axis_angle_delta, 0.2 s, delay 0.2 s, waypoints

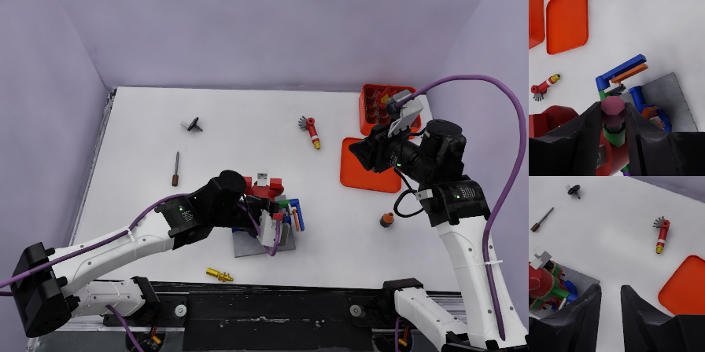R 284 -192 340, 78 54 -31, 53 -84 -14, 17. L 179 -19 212, 15 -85 -50, -83 16 -53, 19. Camera -166 15 965, 51 0 -86, 0 -100 0

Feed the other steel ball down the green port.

right position: 0.0 0.0 0.1; rotation: 0.28 -0.96 0.05 0.4; gripper: 1.7
left position: 0.6 0.8 -1.3; rotation: 0.51 -0.82 0.25 1.6; gripper: 0.0
